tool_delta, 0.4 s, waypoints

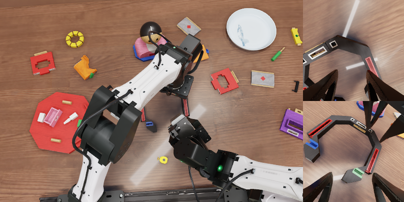R 80 795 193, -29 59 75, 80 -29 53, 59. L 66 792 309, 11 99 4, 93 -9 -36, 43. Camera 850, -2 94 33, 100 2 0

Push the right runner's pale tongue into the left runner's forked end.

R500500500500500500501 L508463495493510553501
